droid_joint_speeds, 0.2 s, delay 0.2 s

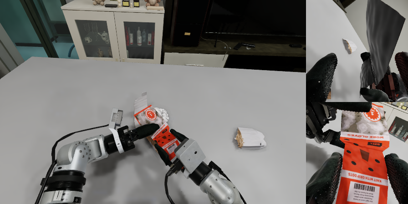R joints 13 -17 24 -20 -5 6 15, 285 -6 97, 75 66 -6, 64 -71 29, 49. L joints -16 13 7 12 -40 59 -55, 310 32 113, 42 -90 8, -51 -16 84, 67. Camera 68 32 451, 72 0 -70, 4 -100 3

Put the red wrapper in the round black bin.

[0.00, 0.00, 0.01, 0.01, -0.03, 0.00, -0.01, 0.91, -0.02, 0.02, -0.02, 0.06, 0.00, -0.04, -0.06, 0.14]
